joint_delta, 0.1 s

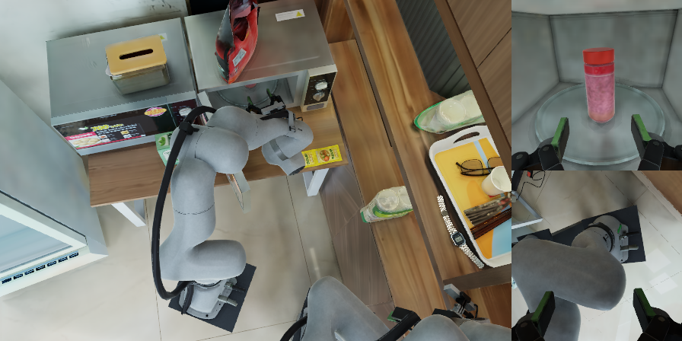R joints -24 -76 -26 -139 -7 56 -16, 18 -332 447, 3 34 -94, -23 -91 -34, 86. L joints 24 42 -35 -125 135 89 -151, 667 295 132, 71 70 -4, 70 -71 3, 70. Camera -111 11 1589, 32 12 -94, 35 -94 0

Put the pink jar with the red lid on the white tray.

R500500500500500500500499 L508512513532517538526501
